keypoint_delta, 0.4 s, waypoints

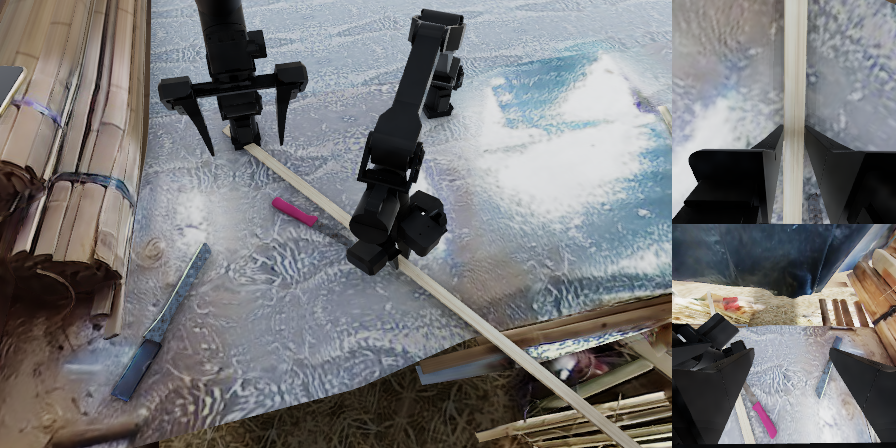R -119 400 459, 18 65 -73, -97 -1 -25, 86. L 114 667 454, 20 97 -14, -72 5 -70, 18. Camera 690, 0 78 62, 100 0 0

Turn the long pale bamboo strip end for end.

R500500500500500500500500500 L505500498514498510488500485
